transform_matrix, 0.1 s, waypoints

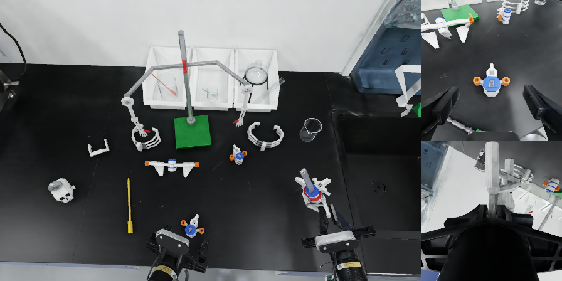R 349 -300 148, 97 8 -21, -16 89 -42, 8. L 286 57 61, 74 -27 -61, -34 -94 1, 91. Camera 170 -13 839, 47 2 -88, 4 -100 0
right matrix: -0.150 -0.164 0.975 0.349 -0.442 0.893 0.083 -0.300 -0.885 -0.418 -0.207 0.148; gripper: 0.008
left matrix: 0.580 -0.341 0.740 0.286 -0.205 -0.940 -0.273 0.057 0.789 0.007 -0.615 0.061; gripper: 0.091

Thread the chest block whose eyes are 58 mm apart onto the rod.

right matrix: -0.149 -0.167 0.975 0.349 -0.445 0.891 0.085 -0.300 -0.883 -0.421 -0.207 0.148; gripper: 0.000
left matrix: 0.600 -0.351 0.720 0.283 -0.231 -0.937 -0.264 0.059 0.766 -0.008 -0.642 0.050
